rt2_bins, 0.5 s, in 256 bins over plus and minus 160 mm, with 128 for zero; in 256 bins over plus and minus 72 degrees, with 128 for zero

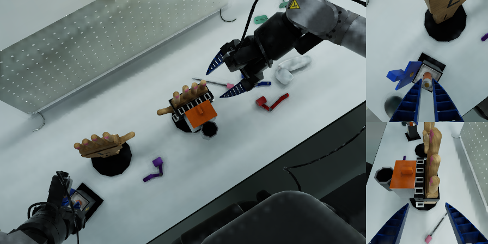R 381 -217 173, 4 74 -68, 100 -3 3, 67. L 313 276 113, 24 -20 -95, -64 -77 0, 18. Camera 189 9 1055, 17 -10 -98, -53 -85 0

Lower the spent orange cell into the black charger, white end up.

0 128 128 128 128 128 128 86 128 128 121 128 128 128 223
